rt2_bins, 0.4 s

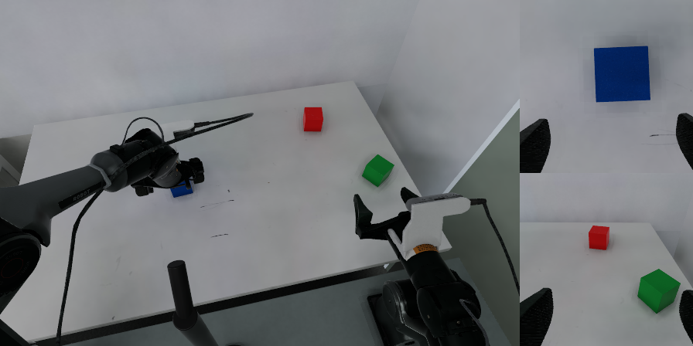R 177 -304 157, 97 -3 -24, -3 -100 0, 94. L 343 99 92, 37 5 -93, 9 -100 -1, 94. Camera -107 -14 700, 58 -11 -81, -19 -98 -1

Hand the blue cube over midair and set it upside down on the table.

0 128 128 128 128 128 128 0 132 125 120 129 129 130 0
